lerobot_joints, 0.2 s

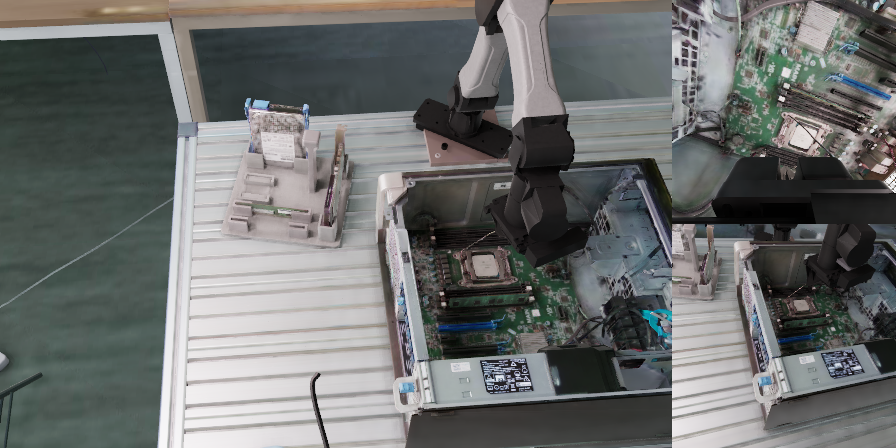R joints 36 105 78 -62 -2 -18, 246 169 89, 1 4 -100, 81 -58 -1, 0. Camera 1035 308 1119, -51 -30 -80, -50 86 0
{"j1.pos": 36.2, "j2.pos": 104.9, "j3.pos": 78.2, "j4.pos": -61.8, "j5.pos": -1.6, "j6.pos": -18.4, "grip.pos": 0}

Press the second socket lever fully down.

{"j1.pos": 35.4, "j2.pos": 107.4, "j3.pos": 91.5, "j4.pos": -64.5, "j5.pos": -3.9, "j6.pos": -19.1, "grip.pos": 0}
